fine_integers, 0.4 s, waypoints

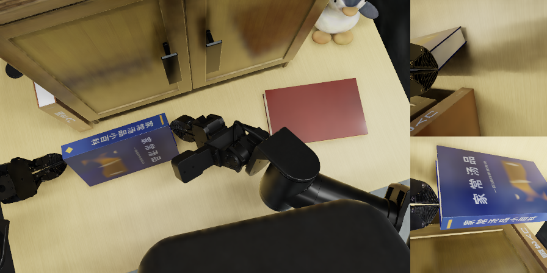R 343 26 126, 51 49 -71, 81 0 59, 0. L 339 313 131, 27 -45 -85, 95 1 30, 0. Camera 147 16 969, 17 -5 -98, -30 -95 0
34281,2621,12625,18171,21624,11650,0,33945,31332,13141,18918,17717,-1573,0

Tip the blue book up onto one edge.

31013,3265,12824,18455,21997,11824,0,30940,30844,13234,18963,17803,-2084,0
